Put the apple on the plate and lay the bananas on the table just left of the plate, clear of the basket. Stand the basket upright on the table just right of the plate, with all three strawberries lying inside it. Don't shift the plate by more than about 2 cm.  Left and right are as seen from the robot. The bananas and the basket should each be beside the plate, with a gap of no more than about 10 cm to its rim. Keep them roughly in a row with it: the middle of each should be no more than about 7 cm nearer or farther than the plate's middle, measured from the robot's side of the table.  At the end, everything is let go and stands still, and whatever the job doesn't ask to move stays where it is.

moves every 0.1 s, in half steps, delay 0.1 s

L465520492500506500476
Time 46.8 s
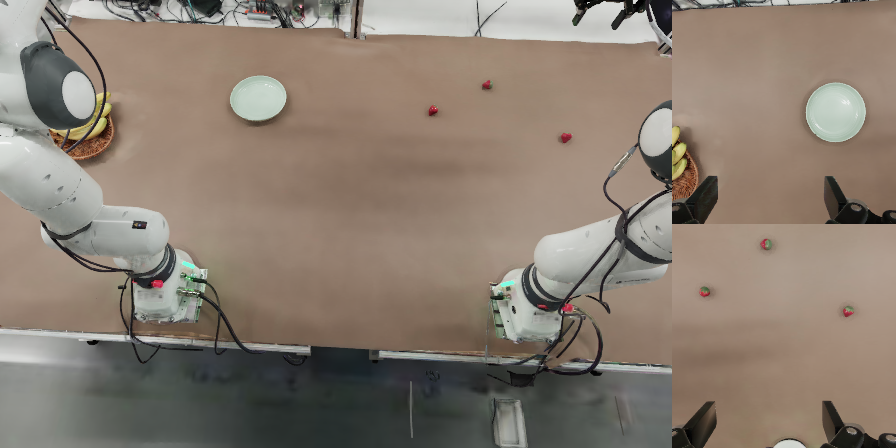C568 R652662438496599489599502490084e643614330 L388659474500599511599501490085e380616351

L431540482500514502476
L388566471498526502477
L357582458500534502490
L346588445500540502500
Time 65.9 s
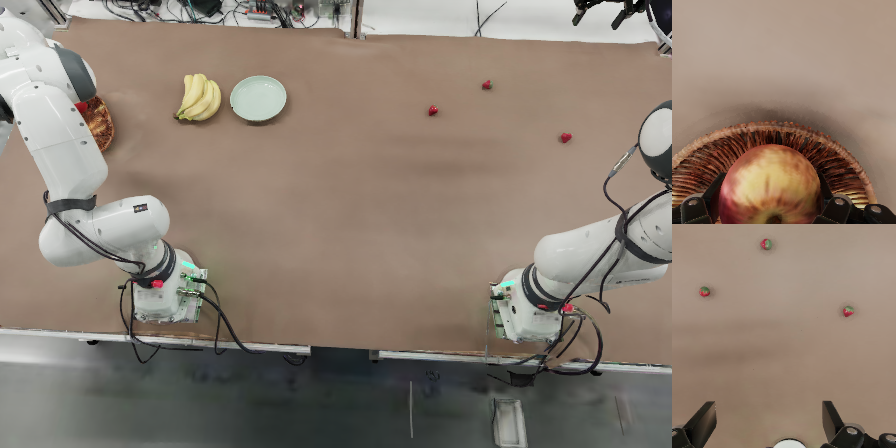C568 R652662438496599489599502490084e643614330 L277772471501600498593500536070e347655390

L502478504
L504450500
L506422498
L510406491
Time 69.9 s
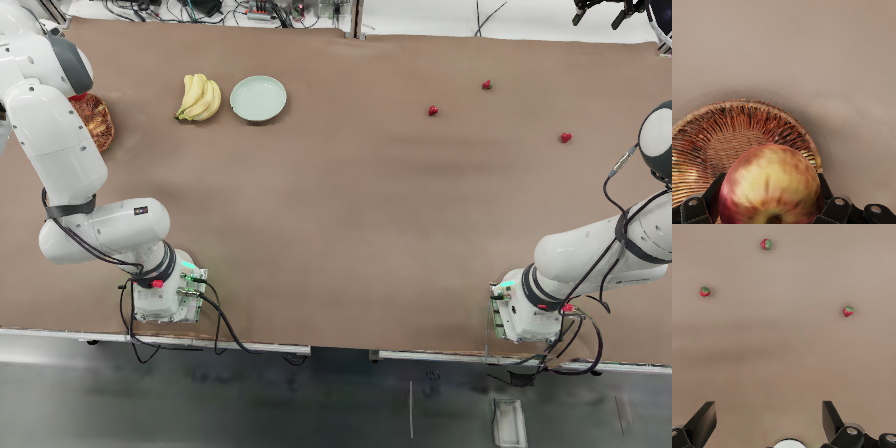C568 R652662438496599489599502490084e643614330 L290755472501600498594500534070e355642384

L687462511504512502490
L683462507504514502490
L679464509506514502490
L675466512506514502490
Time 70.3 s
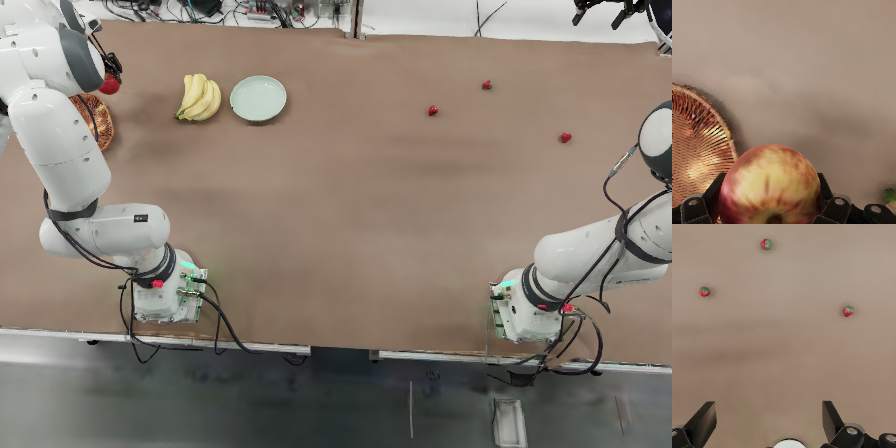C568 R652662438496599489599502490084e643614330 L316750474501600497596500528070e366634379

L675466514506514500490
L675468518506516500490
L673470520506516502490
L674474522506516502490
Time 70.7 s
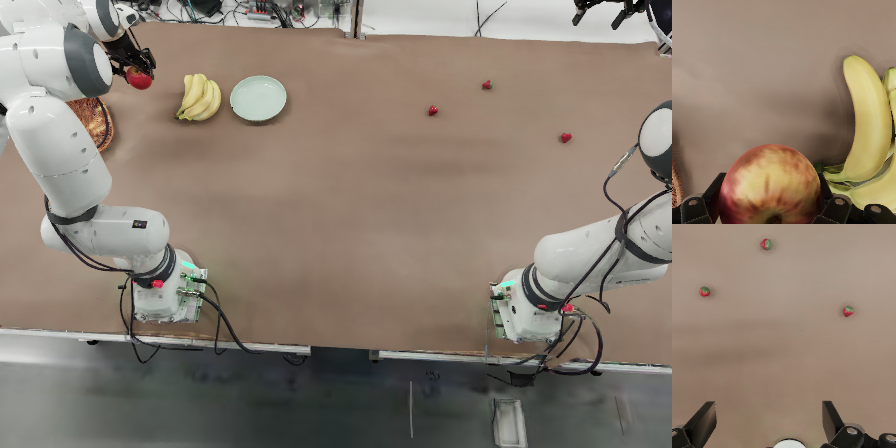C568 R652662438496599489599502490084e643614330 L348745475501600497598500519070e375627372

L676476524506516502490
L676482526506516500490
L676486526506514500490
L676496526504514500490
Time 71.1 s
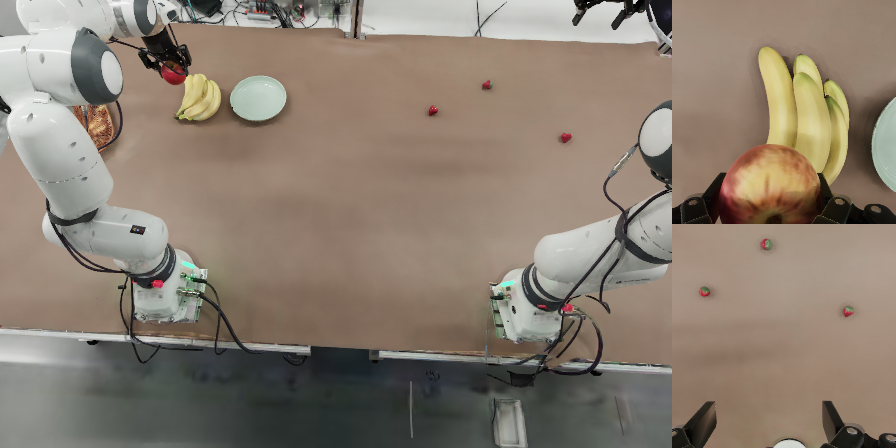C568 R652662438496599489599502490084e643614330 L377742476500600498600500509070e382625369

L676502530504514500490
L676514535504512500490
L675530544504512500490
L667562550504512500490
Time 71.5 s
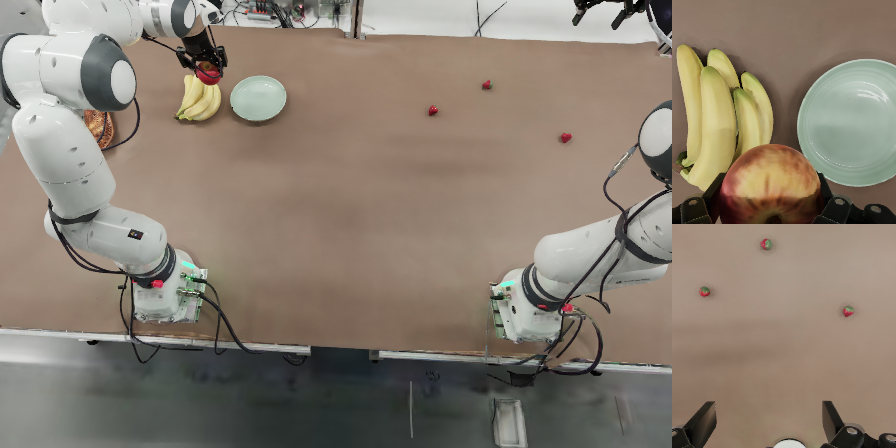C568 R652662438496599489599502490084e643614330 L405741475500600498600500501070e389626369

L662592554502510500490
L632630556504506500490
L606658556504504500490
L563654552
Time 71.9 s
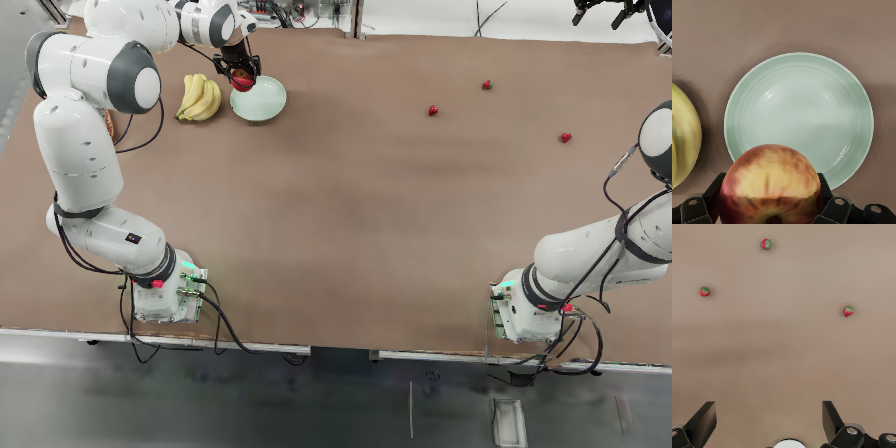C568 R652662438496599489599502490084e643614330 L428752476500600498600500495070e397632375

L533638550
L515598547
L509566544506498498490
L509534542506498496490
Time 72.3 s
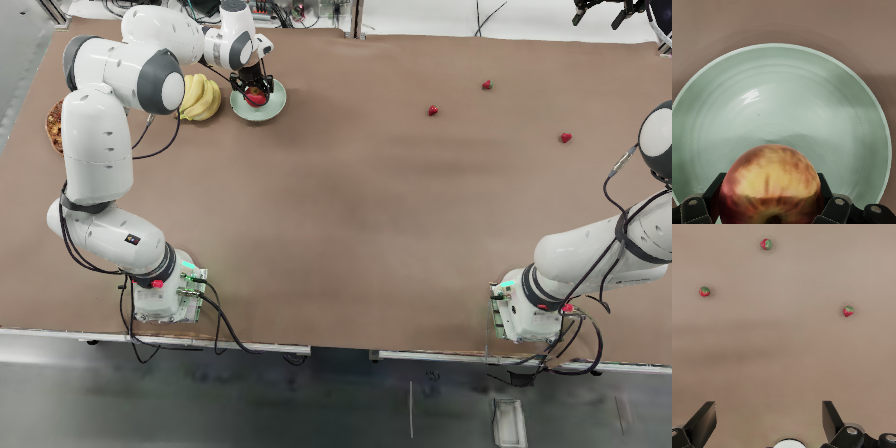C568 R652662438496599489599502490084e643614330 L433772478498600497600501494070e402642383

L508518538506498496490
L508520536506498496490
L508520536504498496490
L508520534504498496515
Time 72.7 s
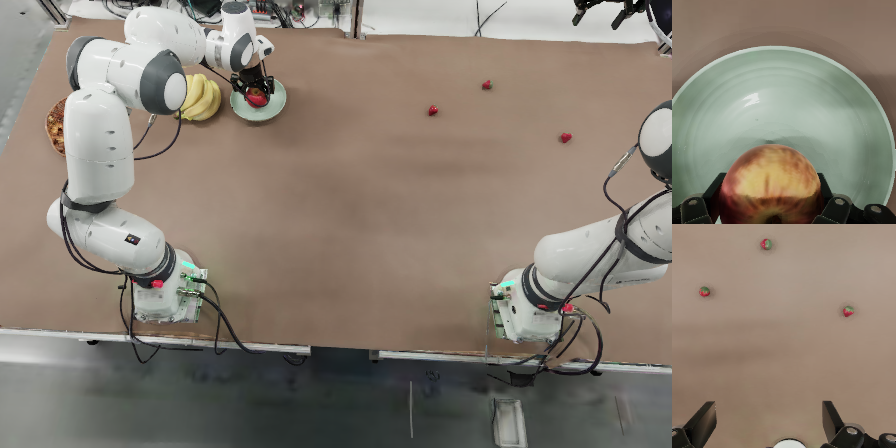C568 R652662438496599489599502490084e643614330 L433773478498600498600501494070e402643384

L508518534504498496515
L508518534504498496515
L508518534504498496512
L508518534504498496500
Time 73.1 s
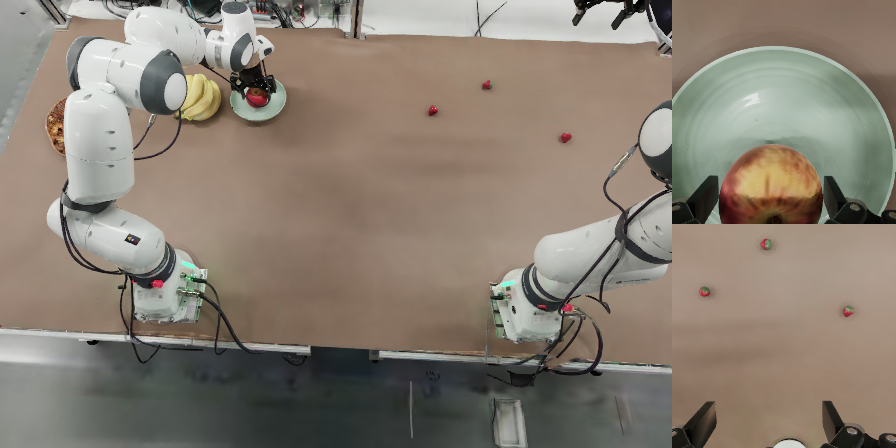C568 R652662438496599489599502490084e643614330 L433773478498600498600501494084e402643384

L508518534504498496500
L508518532504498496500
L507514522
L507508512
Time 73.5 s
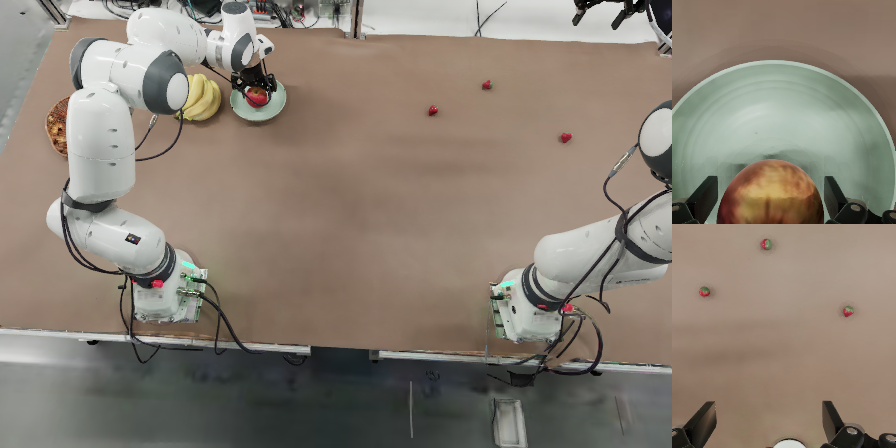C568 R652662438496599489599502490084e643614330 L434775481499600499600501495085e402645386

L506500506
L506494502
L504492502
L504494500
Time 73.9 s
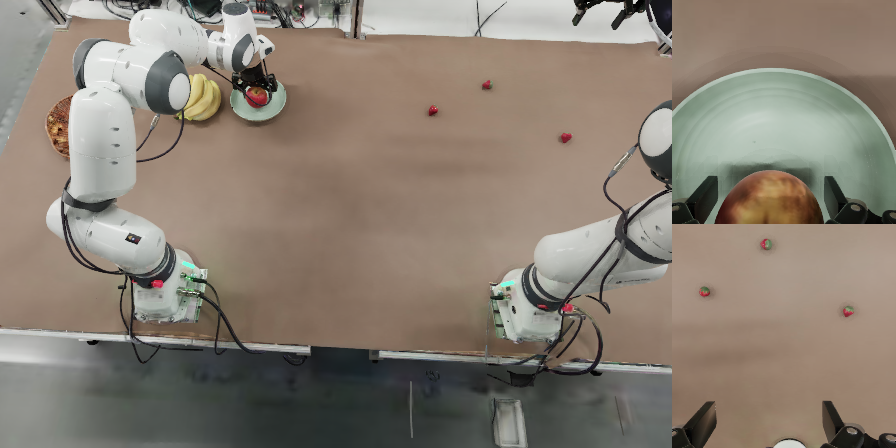C568 R652662438496599489599502490084e643614330 L434776482500600499600500495085e402646387

L504494500
L502496498
L502496498
L502496498
L504496498
L504496498
L502496498
L502496498
L502496500
L502496498
L502496498
L502456498
L502416498
L489378491502494496500
L473350478500490494500
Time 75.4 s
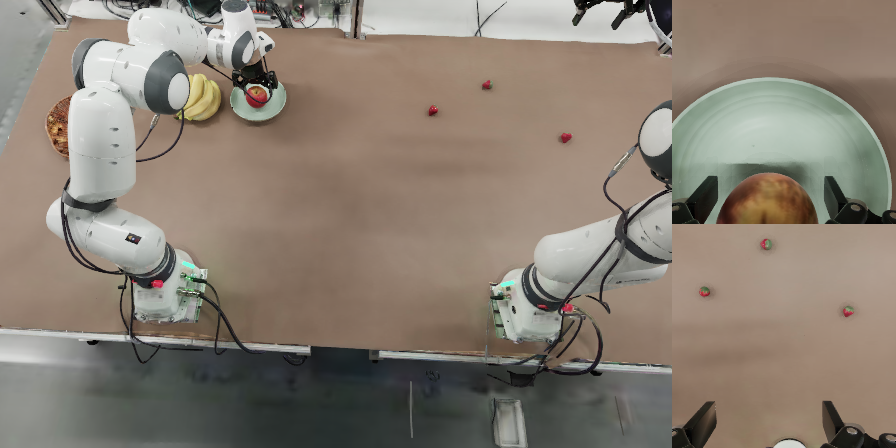C568 R652662438496599489599502490084e643614330 L435772484500600501600500495085e401645386

L427358452499486490460
L385380427499482488460
L352420403499480484460
L337450388501480482460
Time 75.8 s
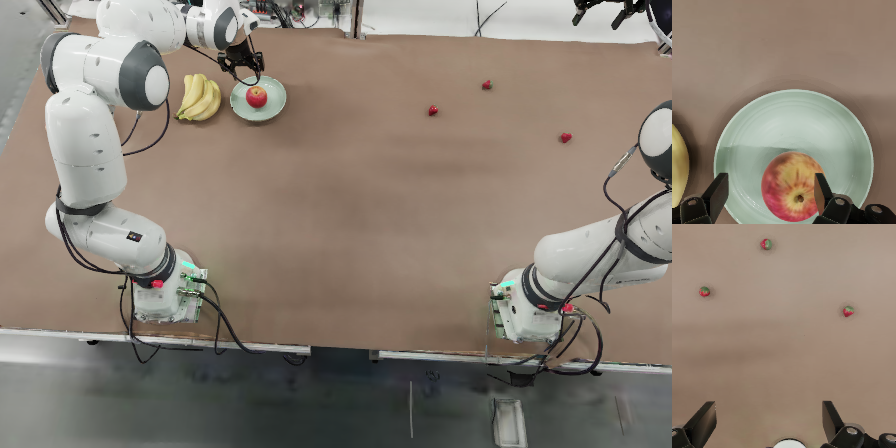C568 R652662438496599489599502490084e643614330 L425753485503600503600497502064e395635379

L335474386505480480474
L337486386507478478487
L341490387507478478500
L345490391509476477500
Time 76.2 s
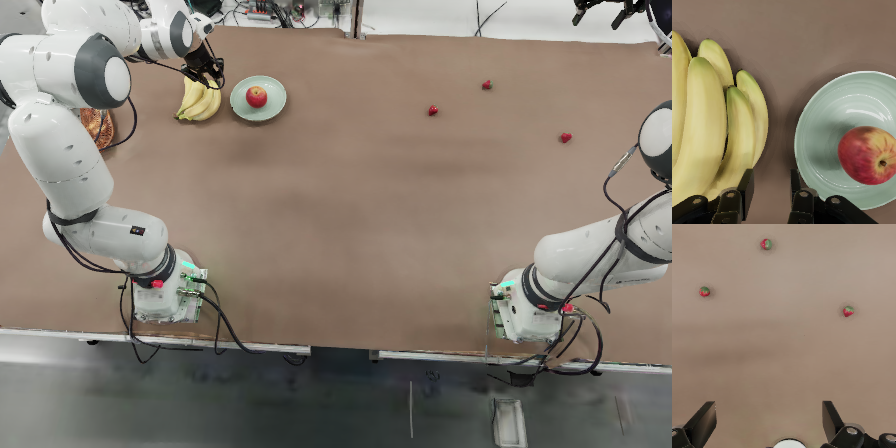C568 R652662438496599489599502490084e643614330 L398751474510599506598489514030e384624368

L347490395511476477500
L350488399511476477500
R520532503500502500475 L350488401513474475500
R542564505502504500475 L350488405513474475500
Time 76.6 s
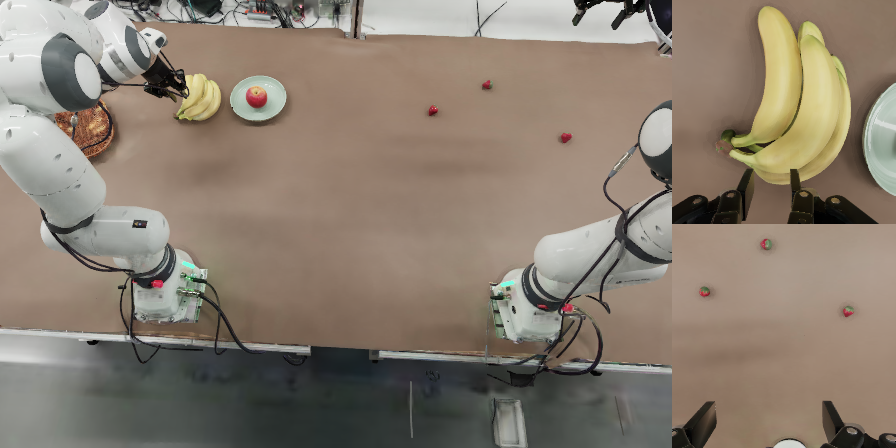C568 R652662438496599489599502490084e643614330 L376752463518598510595480525030e377620361

R571608510504508498477 L352488409515474477500
R591638509504510498494 L354488411513474477500
R600654504504512498500 L360486412513474477500
R604656500504512496500 L365486416513474475500
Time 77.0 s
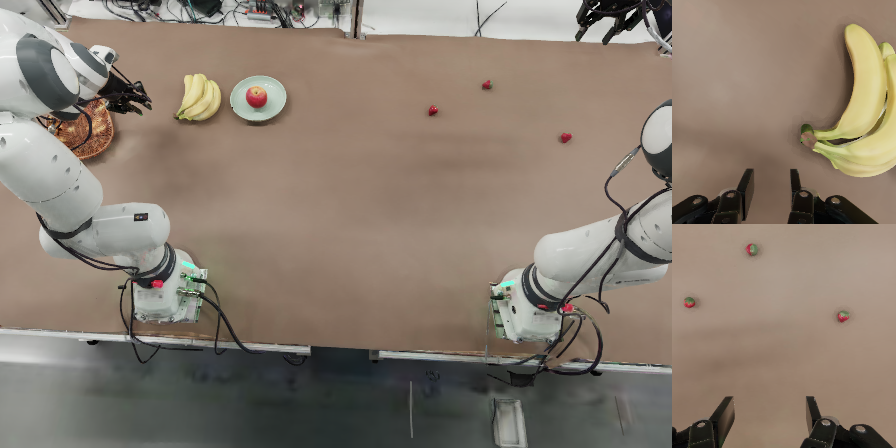C568 R661676441496599491599503484059e644614330 L345753450526595519587469539030e369618355

R602654502506512496500 L365484420514476473500
R600652504506512496500 L365484424514476473500
R598650504506512494500 L362486430515476475500
R599650506506512494500 L356490441515476477500
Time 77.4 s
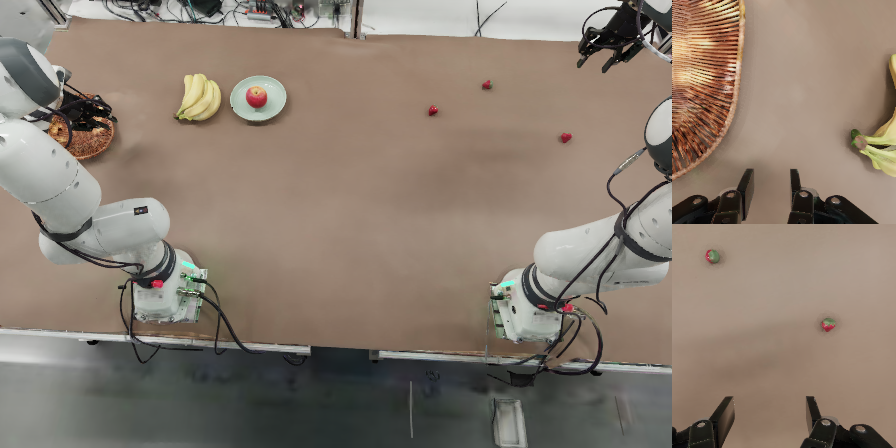C568 R676700442496600494597502476059e647615332 L321753437532591527576459550030e362618352

R597652508506512496500 L353498447515478477500
R595652508506512496500 L349504453515480479500
R591656511504512498500 L345508455513480481500
R583658513506512498500 L341510455513482481500
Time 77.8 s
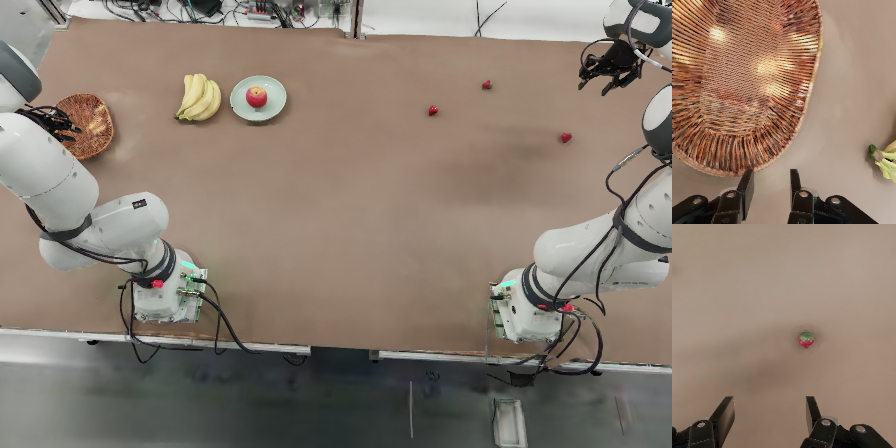C568 R691722442499600496595500468059e650617339 L298752425536586535565450557030e353621353

R573662514506512500500 L343512459513484483500
R565666514506510500500 L344514463513486485500
R545652509504506500500 L387528489513490489500
R529634508 L431540512512496493500
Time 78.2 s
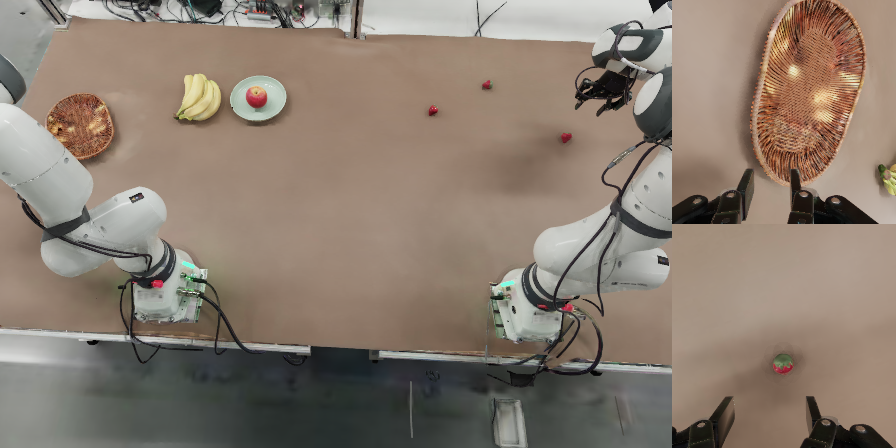C568 R703746444500600498592499461059e654624350 L274754415539583541554444562030e341628358

R512586507 L473532526510500495500
R502542508 L496516532510502497500
R498508508 L504496530512502497500
R499490510504498504500 L503484522512502499500
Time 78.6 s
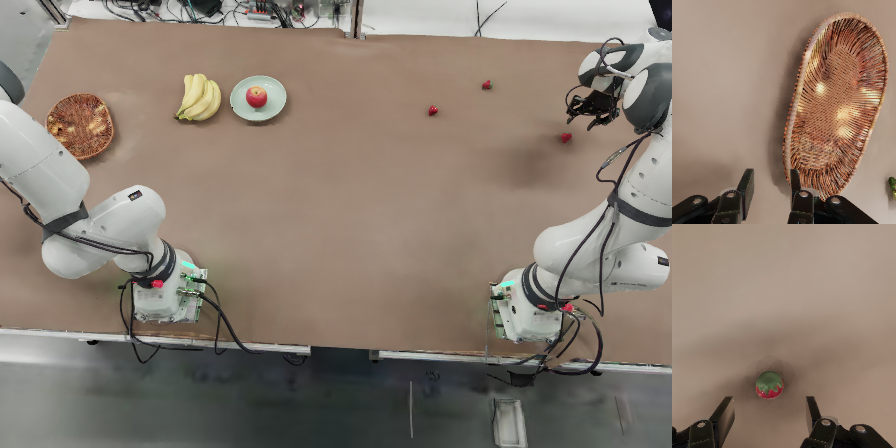C568 R705761443501600498591498460059e657629358 L268761415540582541552443563030e334635362

R498490508 L503480516512500499500
R498492504 L505480514512500499500
R496496498 L505482514512500499500
R496496498 L505482514512500499500
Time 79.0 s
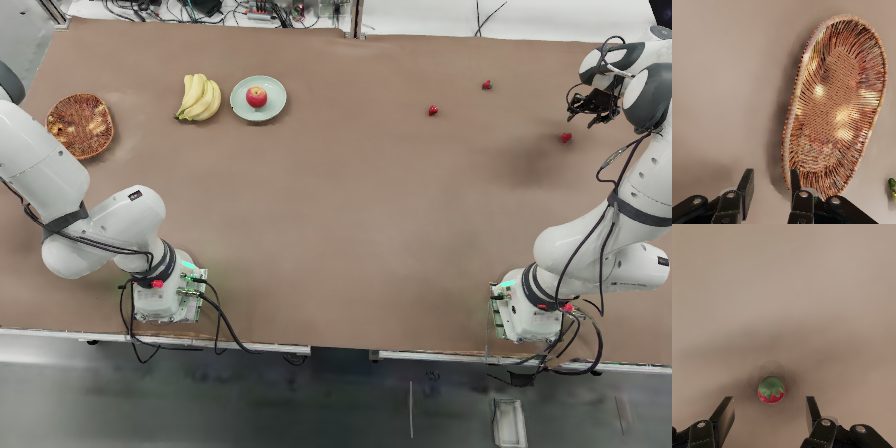C568 R706761445501600499591499460059e657630358 L267761416540582541552443563030e334636362

R496498496 L505482514512500499500
R496498496 L505482514510500499500
R496498496 L505482514510502499500
R496498498 L507484510508502500500
R496498498 L504484508508502500500
R496498496 L504486508508500500500
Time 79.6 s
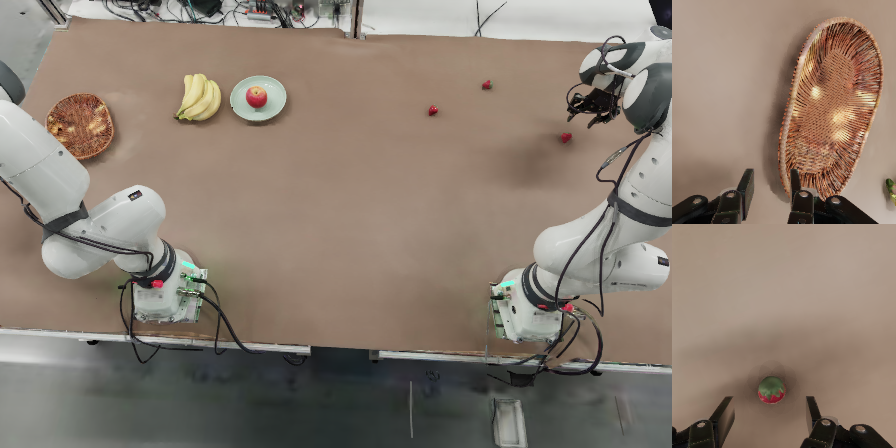C568 R706761445501600499592499460059e657630358 L267760417540581542552442562030e334636362

R496498498 L504486508508500500500
R494498498 L504486506508500500500
R494498498 L506486506508502500500
R494498498 L506486506508502500500
R496498496 L506486506508500500500
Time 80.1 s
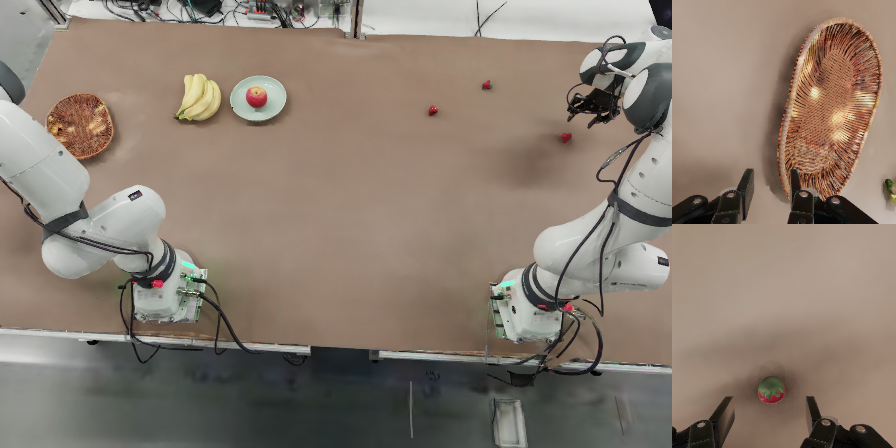C568 R706761445501600499592499460059e657630358 L267760417540581543552442562030e334636362

R496498496 L504486506506500500500
R496498496 L504486506506500500500
R496496496 L504486504506500500500
R496496496 L504486504506500500500
R496496496 L504486504506500500500
R496496496 L504486506506500500500
R496496496 L507504520506504500500
R498496496 L508524536506510500500
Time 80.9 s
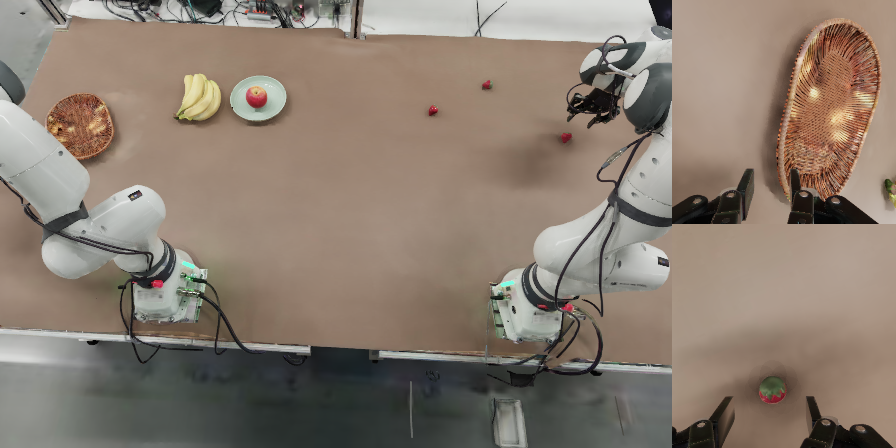C568 R706761445500600499592500460059e657630358 L267760417540581543552441562030e334636363

R496532494 L515544547506512500500
R494568492 L521562555504512498500
R496594492 L525572551502508498500
R500612498 L525572545
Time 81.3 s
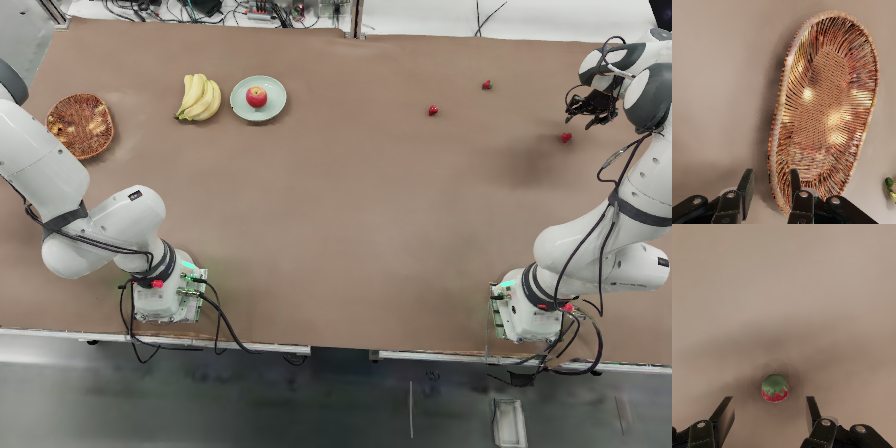C568 R704763444499600499592501460059e658630358 L271765422543580543554439558030e333639365

R506602504 L516560535
R508584506 L510546529
R511554509 L503526520
R511528511 L497512514502500506500
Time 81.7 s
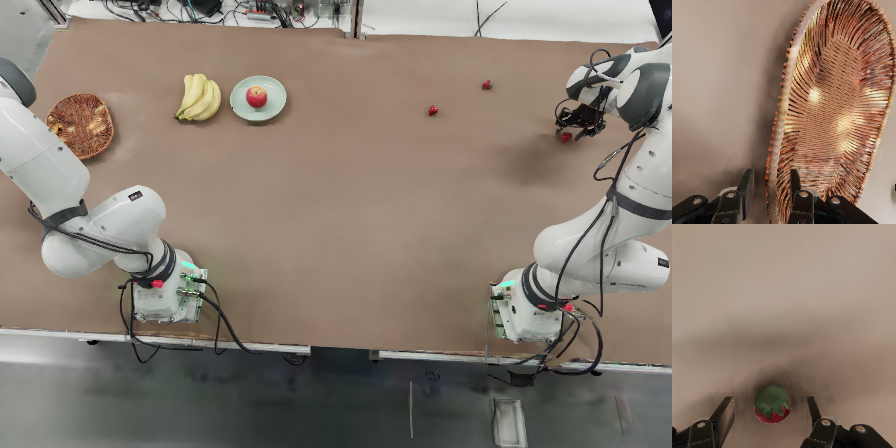C568 R703776442498600498592501460059e659635363 L274773427545579542554439558030e331643369

R511514515504498498460 L495504510502500506469
R509508515504498498460 L494502508502500506469
R509510513504500498460 L494502508502500504470
R507512510502500498460 L496502508502500504483
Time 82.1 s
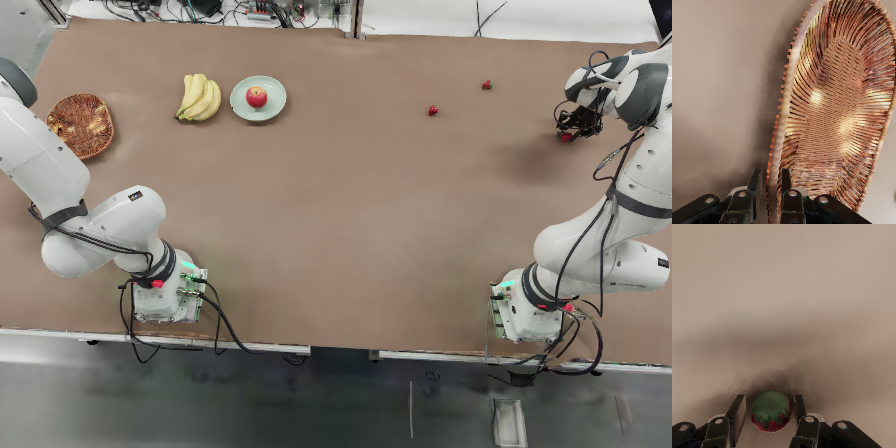C568 R704777443498600499592501461034e660636364 L274774427545579542555439557012e331644369

R507512510502500498472 L496506504502500504492
R507512510502500498473 L496506504502500504492
R507512510502500498473 L496506504502500504492
R507512510 L498506504
R506512508 L498506504
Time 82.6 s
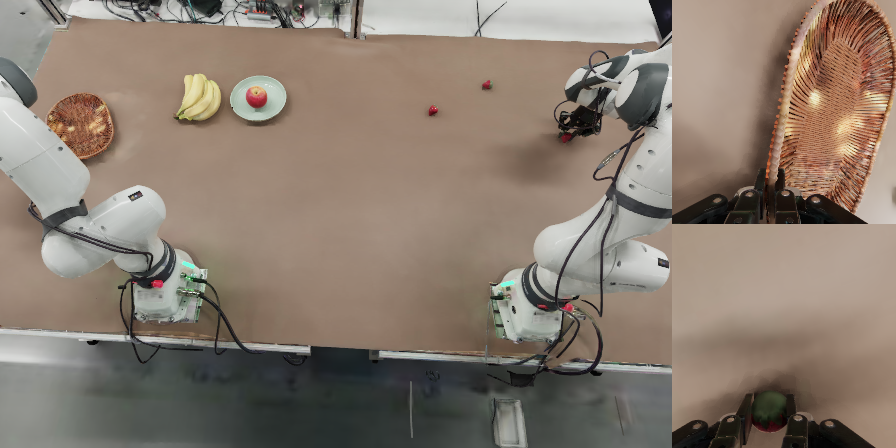C568 R704777443498600499592501461027e660636364 L274773428545579542555439557008e331644369

R506512508 L498506504
R504510506 L496506504
R504484502 L498482504504500502493
R502458500 L498458504506500500493
